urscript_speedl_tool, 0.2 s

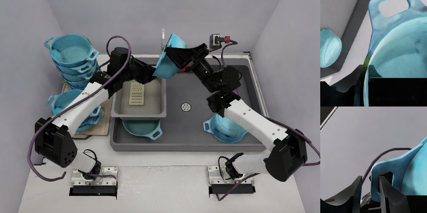R 37 483 483, -69 -47 55, -3 78 63, 23. L 0 661 543, 65 46 60, 23 -88 42, 9. Camera 975, 1 87 50, 100 -2 0

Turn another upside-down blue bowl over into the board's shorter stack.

speedl(in_tool([-0.009, 0.011, -0.098, -0.03, -0.02, -0.01]), a=5) # right
rq_move(193) # right
speedl(in_tool([0.002, -0.004, -0.004, 0.01, 0.02, 0.01]), a=5) # left
rq_move(255) # left
